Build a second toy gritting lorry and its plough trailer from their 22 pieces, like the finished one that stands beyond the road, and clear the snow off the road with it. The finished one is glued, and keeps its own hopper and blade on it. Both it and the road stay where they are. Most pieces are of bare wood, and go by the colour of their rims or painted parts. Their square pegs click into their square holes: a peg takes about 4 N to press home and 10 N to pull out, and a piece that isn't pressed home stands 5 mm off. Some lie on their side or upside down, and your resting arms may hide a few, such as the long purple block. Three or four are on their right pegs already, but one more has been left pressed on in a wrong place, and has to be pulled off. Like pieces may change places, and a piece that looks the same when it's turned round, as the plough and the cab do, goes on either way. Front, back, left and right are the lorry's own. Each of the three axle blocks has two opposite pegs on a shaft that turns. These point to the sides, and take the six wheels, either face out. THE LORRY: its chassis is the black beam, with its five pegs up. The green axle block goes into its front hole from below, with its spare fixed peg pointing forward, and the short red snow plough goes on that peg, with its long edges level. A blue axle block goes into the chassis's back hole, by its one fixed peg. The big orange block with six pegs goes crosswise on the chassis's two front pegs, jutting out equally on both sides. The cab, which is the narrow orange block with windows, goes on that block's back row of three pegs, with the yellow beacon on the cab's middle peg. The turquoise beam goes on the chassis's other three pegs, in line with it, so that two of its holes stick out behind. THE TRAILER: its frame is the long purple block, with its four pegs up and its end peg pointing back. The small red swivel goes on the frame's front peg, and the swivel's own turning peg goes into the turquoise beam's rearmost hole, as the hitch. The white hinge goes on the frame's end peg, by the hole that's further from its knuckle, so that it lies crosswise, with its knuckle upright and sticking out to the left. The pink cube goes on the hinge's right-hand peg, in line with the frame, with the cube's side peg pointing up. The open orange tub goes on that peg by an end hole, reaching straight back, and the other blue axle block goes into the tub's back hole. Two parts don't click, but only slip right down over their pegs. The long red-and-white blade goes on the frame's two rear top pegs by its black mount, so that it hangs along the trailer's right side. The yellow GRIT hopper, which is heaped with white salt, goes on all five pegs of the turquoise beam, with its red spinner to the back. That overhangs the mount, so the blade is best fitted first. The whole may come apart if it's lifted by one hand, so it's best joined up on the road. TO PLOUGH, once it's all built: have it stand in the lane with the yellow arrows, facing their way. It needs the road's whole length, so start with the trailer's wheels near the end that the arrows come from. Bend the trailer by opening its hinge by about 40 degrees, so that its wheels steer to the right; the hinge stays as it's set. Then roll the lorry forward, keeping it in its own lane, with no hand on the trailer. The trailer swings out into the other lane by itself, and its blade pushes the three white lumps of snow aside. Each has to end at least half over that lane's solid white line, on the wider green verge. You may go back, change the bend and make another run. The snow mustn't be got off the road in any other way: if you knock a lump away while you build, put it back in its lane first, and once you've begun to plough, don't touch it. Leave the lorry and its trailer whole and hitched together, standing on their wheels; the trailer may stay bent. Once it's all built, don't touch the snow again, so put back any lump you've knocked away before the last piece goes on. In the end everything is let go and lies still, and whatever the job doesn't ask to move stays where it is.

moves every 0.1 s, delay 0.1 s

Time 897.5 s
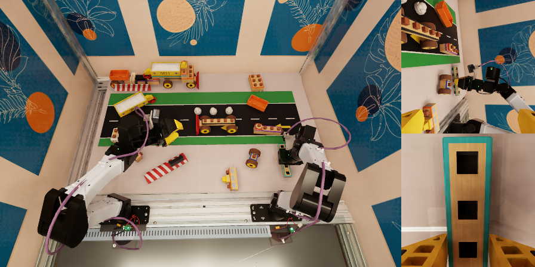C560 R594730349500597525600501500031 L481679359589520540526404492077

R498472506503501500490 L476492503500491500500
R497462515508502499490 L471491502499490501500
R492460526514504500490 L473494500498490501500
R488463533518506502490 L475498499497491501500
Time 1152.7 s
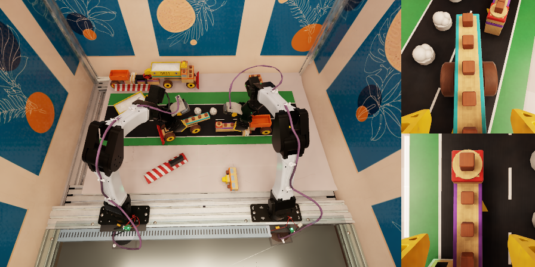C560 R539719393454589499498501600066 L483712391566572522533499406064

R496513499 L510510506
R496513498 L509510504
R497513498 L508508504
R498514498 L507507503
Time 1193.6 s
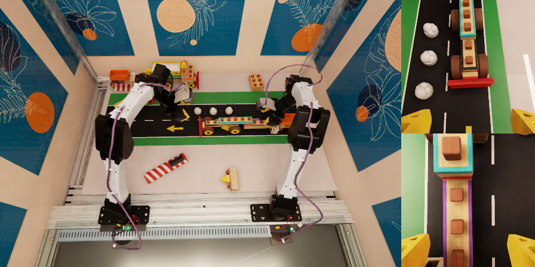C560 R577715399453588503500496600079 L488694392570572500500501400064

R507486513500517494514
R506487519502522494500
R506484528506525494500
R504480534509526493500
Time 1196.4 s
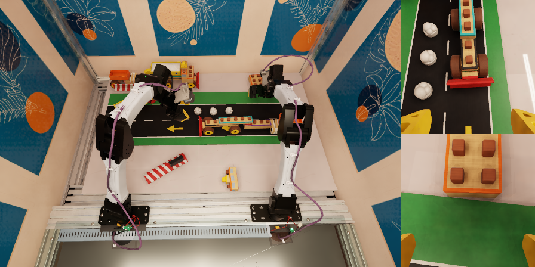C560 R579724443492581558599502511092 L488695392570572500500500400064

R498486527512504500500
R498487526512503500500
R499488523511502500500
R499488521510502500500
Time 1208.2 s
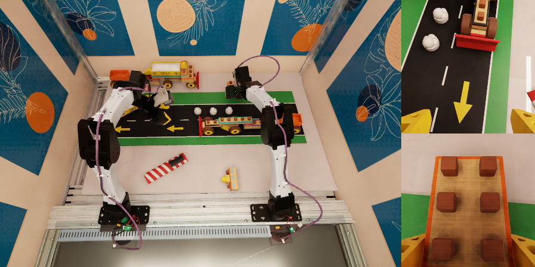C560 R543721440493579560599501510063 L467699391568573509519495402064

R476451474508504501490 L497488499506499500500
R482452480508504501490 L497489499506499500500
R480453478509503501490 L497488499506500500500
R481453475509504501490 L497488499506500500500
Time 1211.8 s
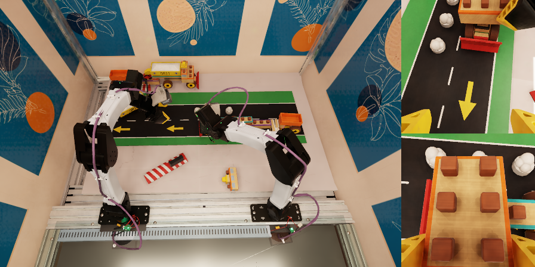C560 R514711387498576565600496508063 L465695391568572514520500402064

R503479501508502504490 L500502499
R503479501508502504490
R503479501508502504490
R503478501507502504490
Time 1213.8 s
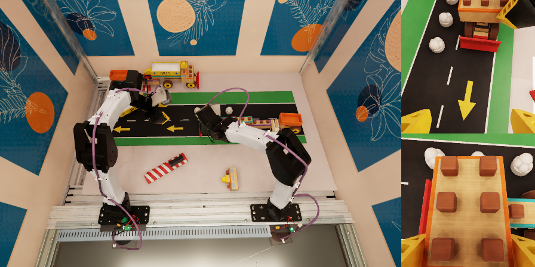C560 R514711386498575566600496507063 L465695391568572514519500402064

R501479502506501503490
R501479502506501503490
R501479502506501504490
R501479502506501504490
R500487501507501504490
R500493501507502504490
R499497501507502504490
R500499500505501503490
R500500500505501503490
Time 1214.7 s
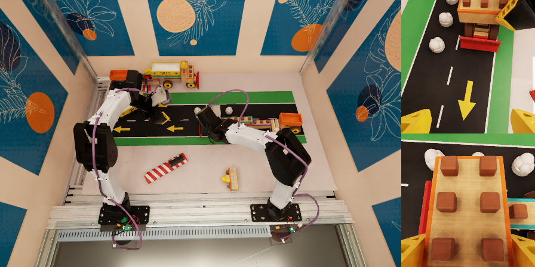C560 R514713387498574568600498506063 L465695391568572514519500402064

R499501500504501502490
R499499500504501502490
R500500500503501502490
R501501500503501501490
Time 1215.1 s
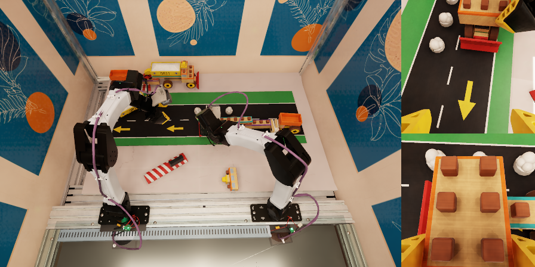C560 R513713386497573569600499506063 L465695391568572514519500402064

R501502500
R502503500
R502503500
R502503500
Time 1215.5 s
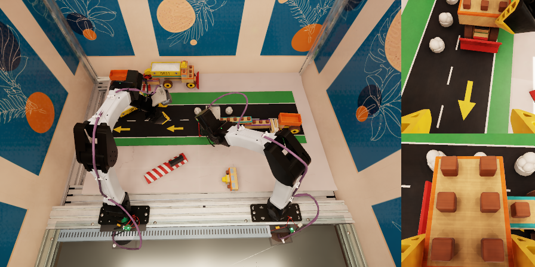C560 R513713387497572570600499505063 L465695391568572514519500402064

R502500500
R502498500502500501490
R502498500
R502498500
R502498500
R502498500
R502498500
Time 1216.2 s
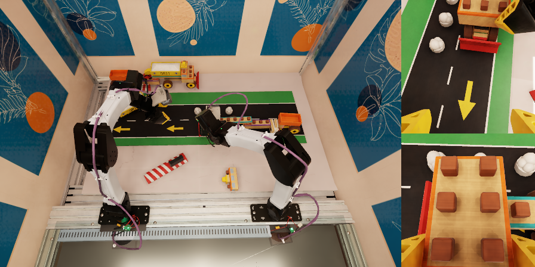C560 R513713387496571570600500505063 L465695391568572514519500402064

R502498500
R502498500
R502498500
R502498499
R502498499
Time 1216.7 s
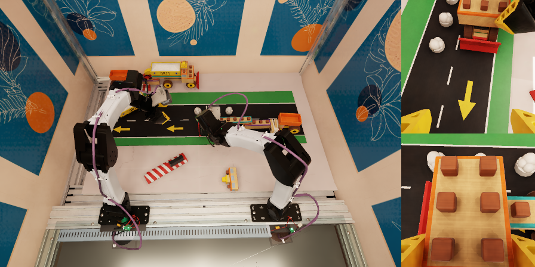C560 R513713387496571570600500505063 L465695391568572514519500402064

R502498500
R502505498500500500490
R501512496498500499490
R503518492496499497490
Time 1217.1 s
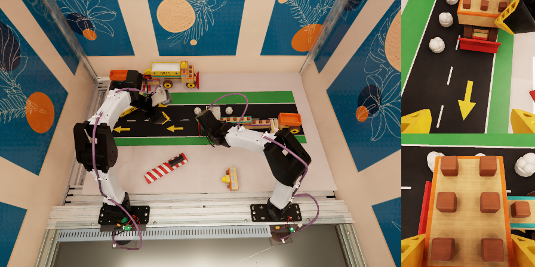C560 R513714387496571571600500505063 L465695391568572514519500402064

R506524489492498495490
R508530485490498494490
R510535481487498493490
R512540478485497491490
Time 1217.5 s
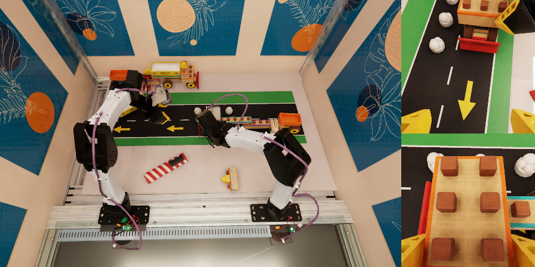C560 R513714387496570571600500505063 L465695391568572514519500402064

R514545474483497490490
R514544475482497490490
R514542476481497490490
R513541477481497489490
R512541476482497488490
R512541475483497489490
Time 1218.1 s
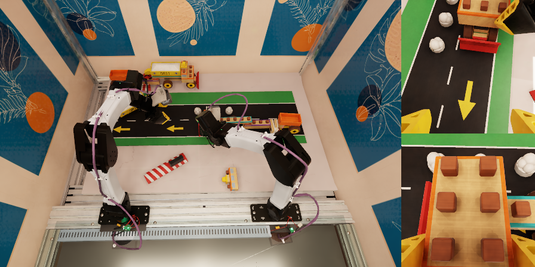C560 R513714387497571571600500505063 L465695391568572514519500402064

R513542475485497491490
R515543475486497492490
R515544475487497493490
R515542475487497492490
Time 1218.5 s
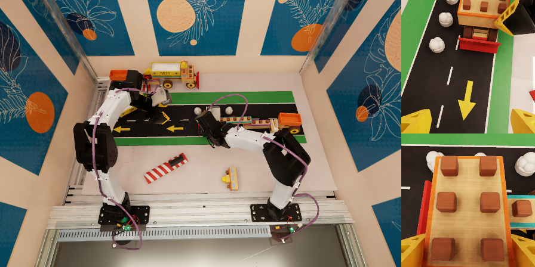C560 R513715387497570572600500505063 L465695391568572514519500402064

R513539476486497491490
R512539476485497489490
R511539476485497488490
R511538476483497489490
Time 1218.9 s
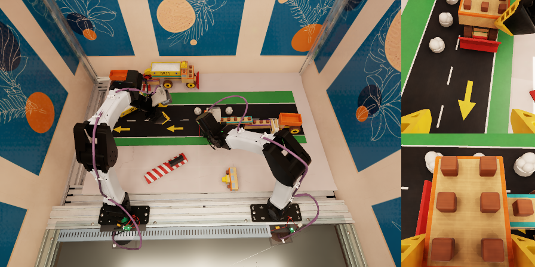C560 R513715387497569572600500505063 L465695391568572514519500402064

R512538476482497491490
R512538476480497492490
R513537477479498493490
R512538476481497492490
R510538475483496491490
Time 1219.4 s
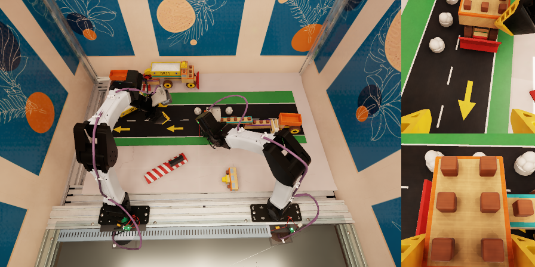C560 R514715387497570571600500505063 L465695391568572514519500402064

R510540474483496490490
R512542473483497490490
R513541474483497490490
R513541474483497490490
R507528483489498493490
R502514492494499497490
R500506497498499499490
R497499501500500500490
R497499500
R497499500
R497499500
R497500500
R497499500
R497499500
R497499500
R497499500
R497499500
R497499500
R498499500
hold
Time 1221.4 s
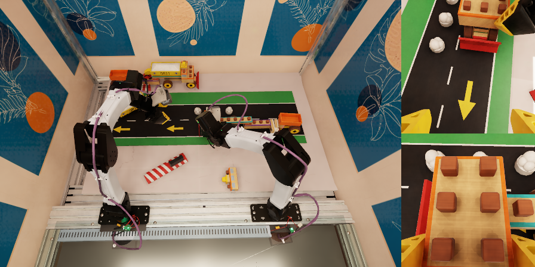C560 R513715387497571571600500505063 L465695391568572514519500402064

hold
hold
hold
R500499501500500500516
R500499501500500501516
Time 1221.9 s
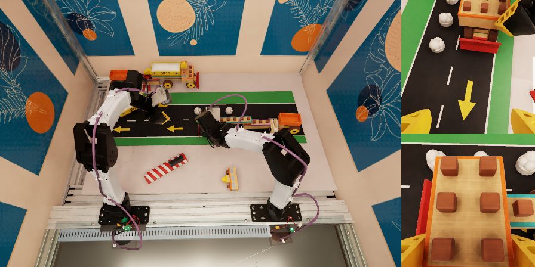C560 R513715387497571571600500505063 L465695391568572514519500402064

R500499501500500500515
hold
hold
R502502499
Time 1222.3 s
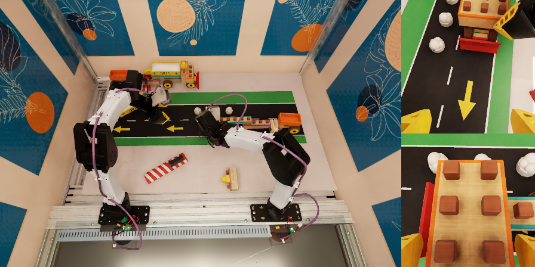C560 R512714387496570571600501505078 L465695391568572514519500402064

R502497492
R503490486
R504478478500500500500 L508502497496498502500
R507464474502500502500 L516504495492496503500
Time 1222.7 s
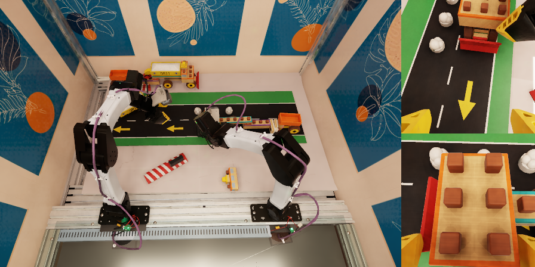C560 R511715384496572569600499506078 L465696391568572514520500402064

R509464481503501503500 L515504495492496503500
R511459484504500504500 L521505492490494505512
R512461486503500504500 L522506492488492506512
R513460486503499504500 L524507491486490507507
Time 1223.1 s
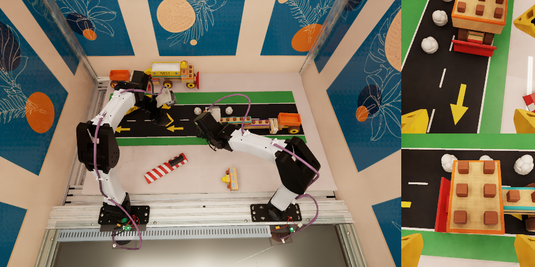C560 R512704379493570571600503507078 L471697388564576510523494403076

R512453486504498506500 L526507490486489508500
R512449486505498507500 L525507491486487509500
R511447485505497508500 L525508490485486510500
R512449483505496508500 L525509488485486510500
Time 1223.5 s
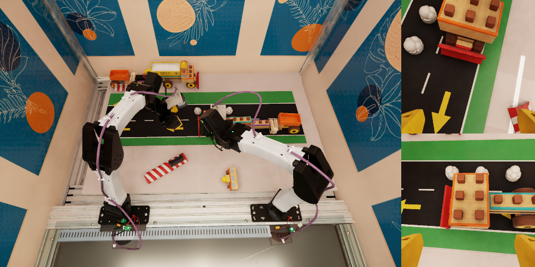C560 R515690376489565575599508508078 L480698384559581507530486406076

R513451481505495508500 L524510486485485511500
R513453479504494508500 L523510485485484512500
R514454478504493508500 L523510484486483512500
R514455477504492508500 L523510484488483512500
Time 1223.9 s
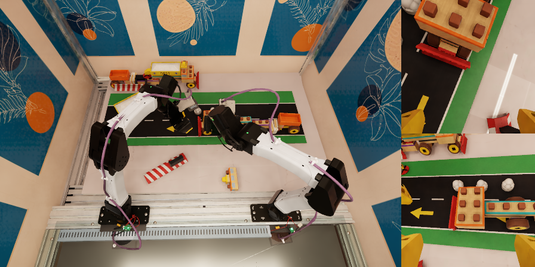C560 R519676371482560578598516510078 L489700379551586503542479412076

R515457475505492507500 L522510483489483513500
R517459474505492506500 L522509483490482513500
R519460473505492506500 L521509483491481513500
R519461472505492506500 L520510482492481514500
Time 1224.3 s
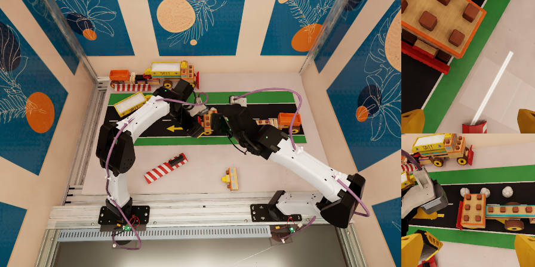C560 R524663365475554581596523514078 L498703372542591501554476420076

R520463471506492507500 L520510481493481514500
R521465470506492507500 L520510481495480514500
R522467469506491506500 L519510480496480514500
R522468468506491506500 L519509479497479514500
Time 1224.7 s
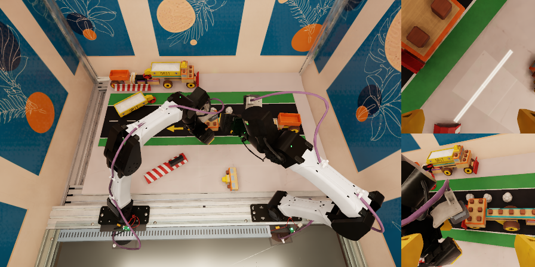C560 R531652357469547583594529519078 L506705364532595501567478429076

R523470467506491506500 L519509478499478514500
R522474469506492505500 L517509479500479514500
R521478470506492504500 L517510476502478514500
R520481471506492504500 L517511475503477514500
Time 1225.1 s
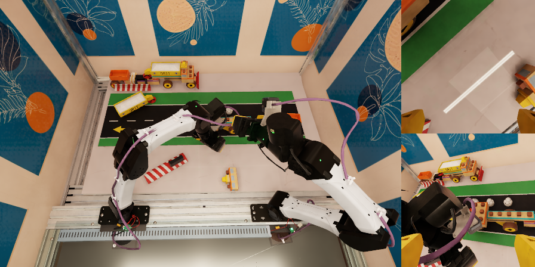C560 R539643349464539585591534524078 L514707355522597504579484441076

R515486475505492503500 L513510479504479512500
R513487477504492503500 L513509477506478511500
R512488478504493503500 L513509476508477511500
R510490481504493502500 L512507479508479510500
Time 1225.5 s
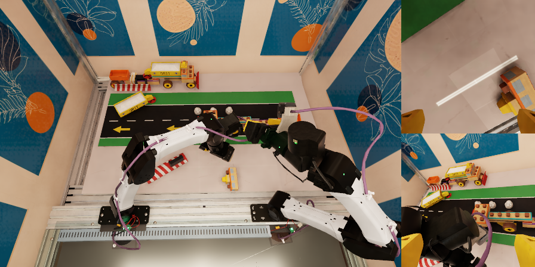C560 R545638342459534585589537528078 L520710345513599510589493454076

R508493483504494502500 L513508476510479509500
R507493485504494502500 L511508475512478509500
R506493487504495502500 L508507478512479508500
R504493489504495501500 L510507475513480507500
